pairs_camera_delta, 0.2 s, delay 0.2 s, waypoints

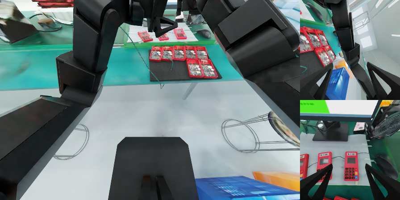R 194 -484 469, -7 -33 94, 100 -8 4, 84. L 89 -251 230, 97 -9 21, 20 -11 -97, 87. Base. Camera 305, 0 -50 -87

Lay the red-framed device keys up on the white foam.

R: position x=+1 y=+1 z=-8 rotation rx=+0.3 ry=-0.3 rz=+0.6 grip=+1 | L: position x=+1 y=+0 z=+0 rotation rx=-0.3 ry=-0.2 rz=+0.1 grip=+1 | base forward=+0 left=+0 turn_left=+0.0
